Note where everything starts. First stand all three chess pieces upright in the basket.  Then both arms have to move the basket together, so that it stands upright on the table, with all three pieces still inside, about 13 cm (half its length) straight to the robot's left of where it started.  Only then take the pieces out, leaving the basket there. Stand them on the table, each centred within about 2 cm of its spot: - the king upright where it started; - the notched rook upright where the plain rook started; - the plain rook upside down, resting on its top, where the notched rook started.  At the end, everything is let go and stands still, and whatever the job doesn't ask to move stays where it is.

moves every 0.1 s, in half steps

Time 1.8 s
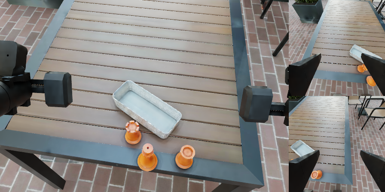C557 R572599314505563577600501493087 L449597327505564576600500493086

L514510503500504500500
L553538512498516500500
L603578516496532500500
L649612503494544502500
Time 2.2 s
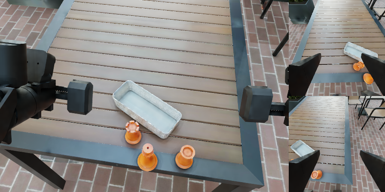C557 R572599314505563577600501493086 L463608328517566574598500478086

L675634477494550502500
L680644445492554503500
L662640418494554502500
L633624404494548502500
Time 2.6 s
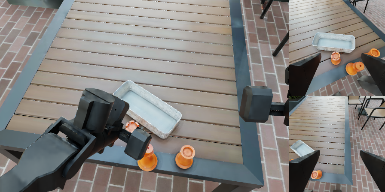C557 R572599314505563577600501493086 L497636316540569560583500444086

L594596409496538502500
L552558440498524502500
L518522477500510502500
L504504496
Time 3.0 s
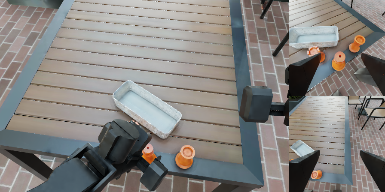C557 R572599314505563577600501493086 L507646306548571552573500432086

hold
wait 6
L502506504500498500491
L504512506500500500491
L505518508500500500487
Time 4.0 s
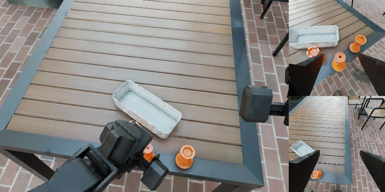C557 R572599314505563577600501493086 L507648306547571553574501432072

L507520508500500500491
L506522506498500500484
L506520506500500500494
L506520506500500500490
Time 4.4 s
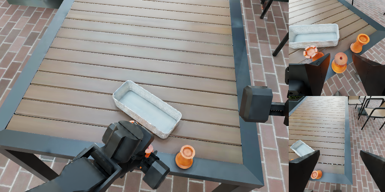C557 R572599314505563577600501493086 L509651308547571552574501432050

L507520508
L504516506
L504514504
L502508504500500500464
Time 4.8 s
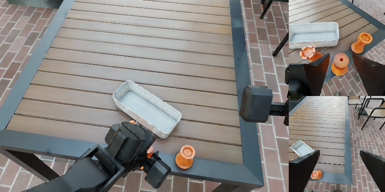C557 R572599314505563577600501493086 L510655309547571552574501432042

L502502502500500500464
L500500500500500500477
L500500500500500500489
L500500500500500500489
L500500500500500500489
L500492500
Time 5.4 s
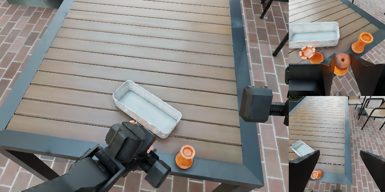C557 R572599314505563577600501493086 L509655309547571552574501433024

L500484500
L502474500
L502470500
L500468500
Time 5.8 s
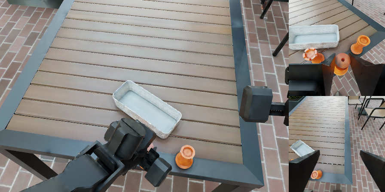C557 R572599314505563577600501493086 L509650309547571552574501433024

L500468500
L500468500
L502466500
L502466500
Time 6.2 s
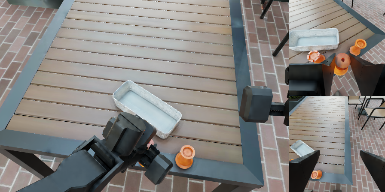C557 R572599314505563577600501493086 L509644309547571552574501433024

L500468500
L500480500
L500478500
L502474500
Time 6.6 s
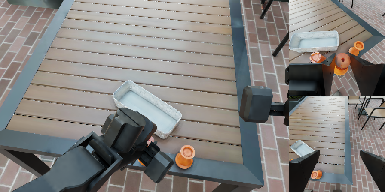C557 R572599314505563577600501493086 L509640309547571552574501433024

L502466500
L500468500
L500468500
L500468500
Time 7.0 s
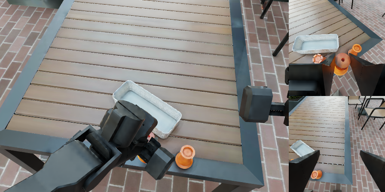C557 R572599314505563577600501493086 L509634309547571552574501433024

L500474500
L500486498
L500496500
hold
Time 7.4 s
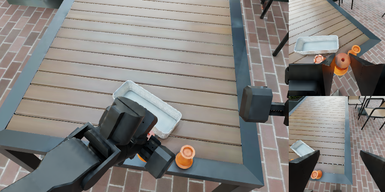C557 R572599314505563577600501493086 L509631309547571552574501433024

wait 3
L503496512
L505494544500494500490
L508494586500486500490
L509498620502482500490
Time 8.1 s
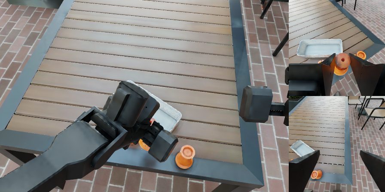C557 R572599314505563577600501493086 L511631320544571555577501437024

L502508640502478500490
L495516647502478498490
L486524637502480500490
L482526612502484500490
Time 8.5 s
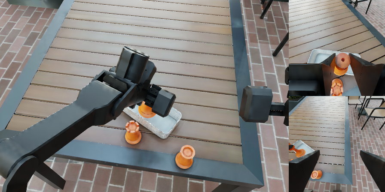C557 R572599314505563577600501493086 L509635348536570562586501449024

L485520569500490500490
L496508526
L500502506
hold
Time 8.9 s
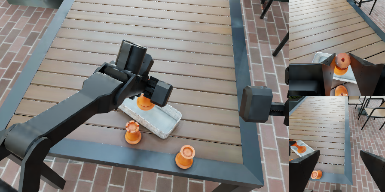C557 R572599314505563577600501493086 L508637354534570563587501452024

hold
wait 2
L500510500
L500522500
L500530500
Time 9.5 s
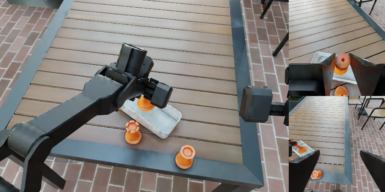C557 R572599314505563577600501493086 L508640354534570563587501452024

L500532500
L500530502
L500532500
L498532500
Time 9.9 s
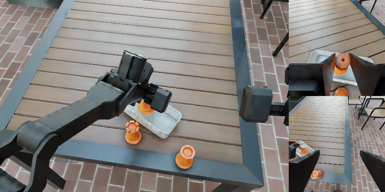C557 R572599314505563577600501493086 L508646354534570563587501452024

L498526500
L500524500
L500524500
L500526502
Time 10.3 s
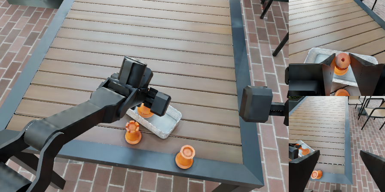C557 R572599314505563577600501493086 L508650354534570563587501452024

L500520500
L502516500
L500512500
L500512500
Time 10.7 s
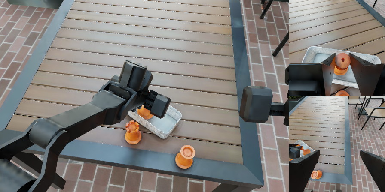C557 R572599314505563577600501493086 L508653355534570563588501452024

L500508498500500500523
L500504498500500500523
L500502498500500500517
hold
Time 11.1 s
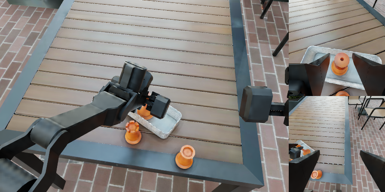C557 R572599314505563577600501493086 L508654355534570563588501452046

hold
hold
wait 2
L498494498500500500505
L496486494500500500505
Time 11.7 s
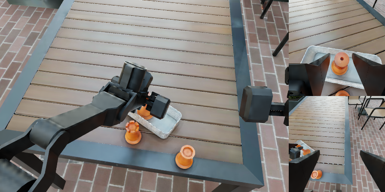C557 R572599314505563577600501493086 L508653354534570563587501452048

L493480490500500500515
L493476488500500500512
L493474488500500500505
L493478488
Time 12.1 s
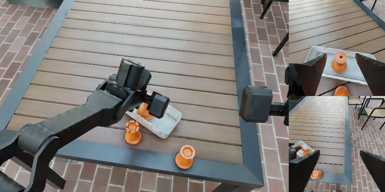C557 R572599314505563577600501493086 L507648352534570563587501452060

L495480490
L498490494
L500496498
hold
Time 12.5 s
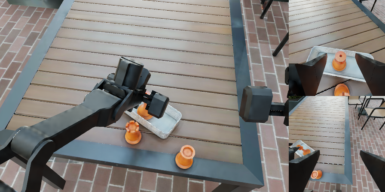C557 R572599314505563577600501493086 L506647351534570563588501452060

hold
L498502496
L493510482
L484520467502500498500
L478528451504500496500
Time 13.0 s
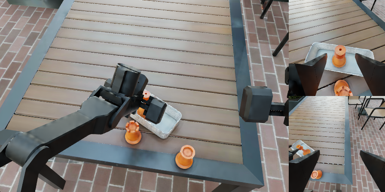C557 R572599314505563577600501493086 L504649347535569564587501451060

L473530440506502498500
L469534434506502498500
L469534432
L471530436504500498500
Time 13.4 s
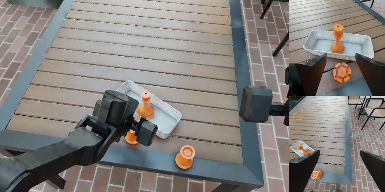C557 R572599314505563577600501493086 L498655334537566565587501451060

L476520450504500498500
L486512469
L493504488
hold
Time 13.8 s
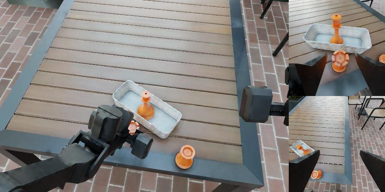C557 R572599314505563577600501493086 L496657328537565566587501450060

hold
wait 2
R494508504
R481530513498494500500
R461560521498486500500
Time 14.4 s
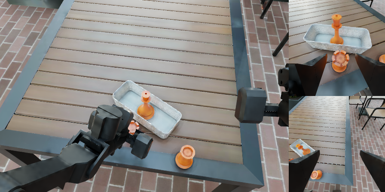C557 R570603316504564577600500495086 L496657328537565566587501450060

R444590524496482500500
R425612522494478500500
R417626510494474500500
R411634493494472498500
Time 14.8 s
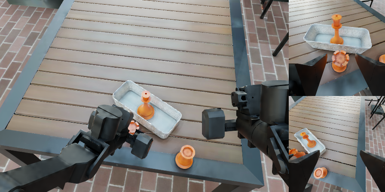C557 R555625318491566574599500512086 L496657328537565566587501450060

R414636474496472498500
R421628462496474500500
R432614451496476500500
R446594448496478498500
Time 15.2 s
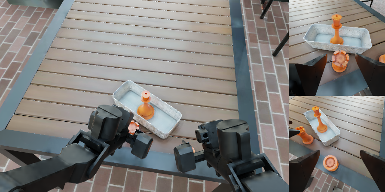C557 R540650310479569569596500529086 L496657328537565566587501450060

R463568455496484498500
R480540471498490500500
R491514489
hold
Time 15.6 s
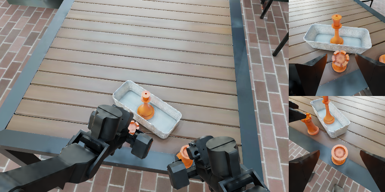C557 R537657305474570567594500535086 L496657328537565566587501450060

hold
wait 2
R498506504500500500482 L502508502
R495512508500500500483 L504514506
R495520510502500500486 L505524508
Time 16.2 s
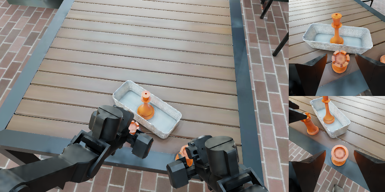C557 R536658306474569567593500536064 L496659329537565566587501450060

R495524512 L505526512
R495522510500500500494 L505524510
R495522510500500500507 L505522510
R495526510 L505522510
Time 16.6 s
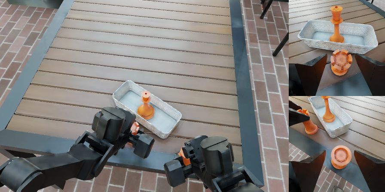C557 R535663308474569567593500536061 L497664331537565566587501450060

R496516506 L503514508
R498510504 L500504504
R498512504
R500508504500500500465 L500500500502502500466
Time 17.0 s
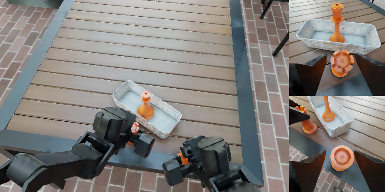C557 R535665309474569568593500536054 L497665331537565566587501450053

R500504502500500500465 L500502500502500500466
R500500500500500500479 L500502500500500500479
R500500500500502500489 L500504498498500500489
R500500500500500500490 L500502498500500500489
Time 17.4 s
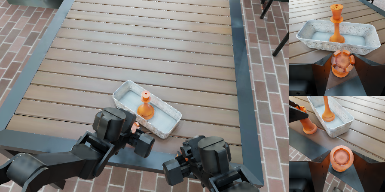C557 R535665309474569568593500536037 L497665331538564567587501450038

R500502498500500500490 L500500500500500500489
R500492500 L500496498
R500486498 L498486500
R500476500 L500476500
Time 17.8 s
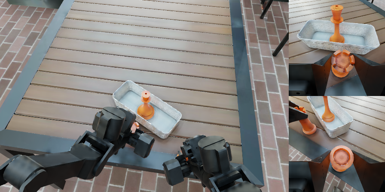C557 R535664309474569568593500536037 L497663331537565566587501450038

R500470502 L502470502
R498468500 L500470502
R500468500 L500470500
R500468500 L500468500
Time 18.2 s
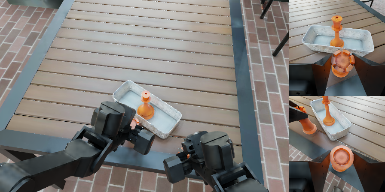C557 R535658309474569568593500536037 L497657331537565566587501450038

R500468500 L500468500
R500468500 L500468502
R500470500 L500470502
R500480500 L502480500
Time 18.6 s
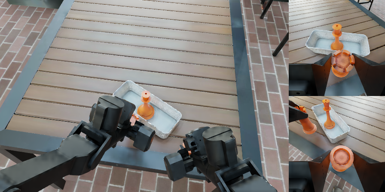C557 R535652309474569568593500536037 L497652331537565566587501450038

R500482500 L500482500
R500480500 L500480500
R500484500 L500480500
R500494500 L500486502
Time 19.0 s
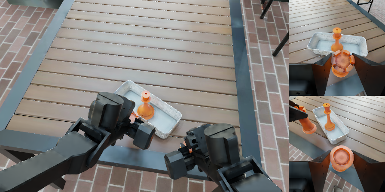C557 R535649309474569568593500536037 L497648331537565566587501450038

L500490502
L500490502
L500488500
L500492500
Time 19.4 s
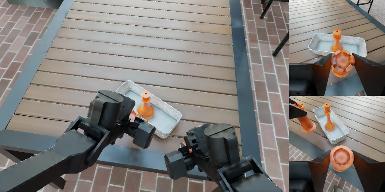C557 R535649309474569568593500536037 L497647331537565566587501450038

L500496502
hold
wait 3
L500494498
L500484500
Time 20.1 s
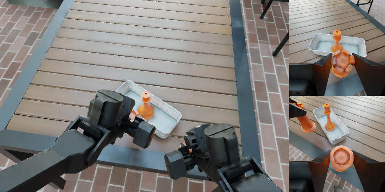C557 R535649309474569568593500536037 L497646331537565566587501450038

L500474502
L500472500
L500468500
L500468500
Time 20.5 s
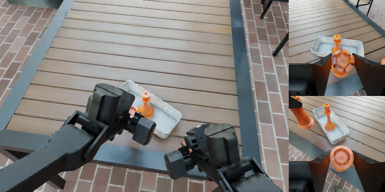C557 R535649309474569568593500536037 L497640331537565566587501450038

L500466500
L500470500
L500472500
L498476500
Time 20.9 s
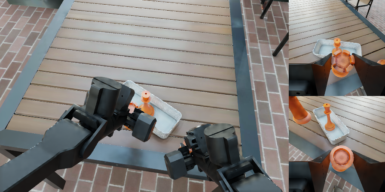C557 R535649309474569568593500536037 L497635331537565566587501450038

L500486500
L500496500
hold
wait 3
L501498508
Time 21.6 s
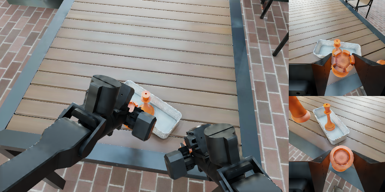C557 R535649309474569568593500536037 L497634331537565566587501450038

L504492530500504500490
L506488556500508500490
L506484578500512502490
L503488592500514502490
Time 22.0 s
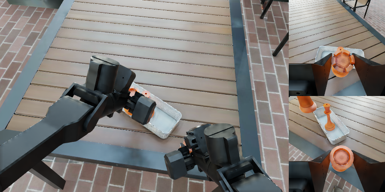C557 R535649309474569568593500536037 L498632343541565564584501445038

L497490600500516500490
L491496597500514500490
L486500585502512500490
L487500567502510500490
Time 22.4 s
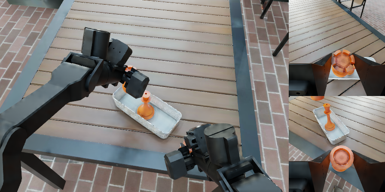C557 R535649309474569568593500536037 L496632362547565560579501438038

L489502541502508500490
L495502516
hold
hold
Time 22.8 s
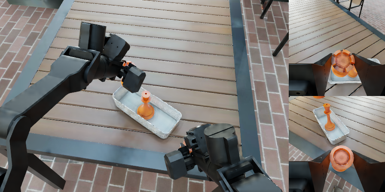C557 R535649309474569568593500536037 L495632365548564559577501436038

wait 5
R496498506498496500490
R484490527498492498490
R466482555500484498490
R454480578500476500490
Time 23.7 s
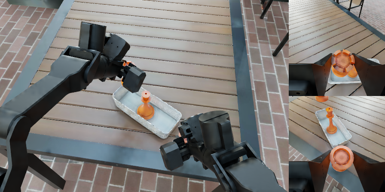C557 R530647316470570565591500542037 L495632365549564559577501436038

R449482592500470502490
R445488598500470502490
R449498596502470500490
R458502587502474500490
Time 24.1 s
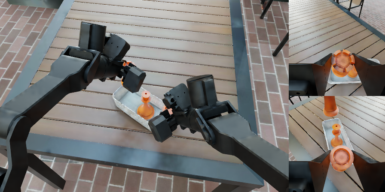C557 R520646335457570557580501559037 L495632365549564559577501436037

R469506568502480502490
R481506542502488502490
R491504517
R496500504
